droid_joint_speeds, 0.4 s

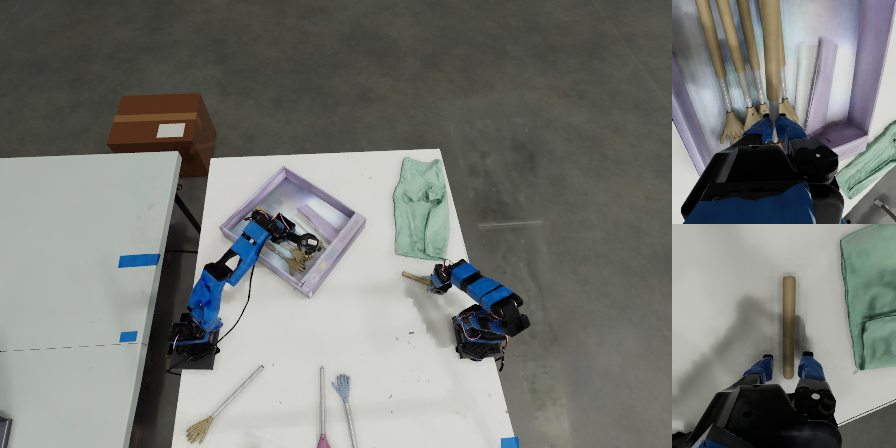R joints 65 -28 60 52 -47, 133 -254 29, 7 5 -100, 92 -38 5, 32. L joints -52 41 -51 79 0, 252 118 92, 28 -24 -93, 70 -61 37, 8. Camera -162 14 911, 47 -1 -88, 0 -100 1

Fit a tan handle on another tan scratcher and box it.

[0.01, 0.00, 0.00, 0.00, 0.01, 0.72, -0.08, -0.03, 0.14, -0.13, 0.10, 1.00]
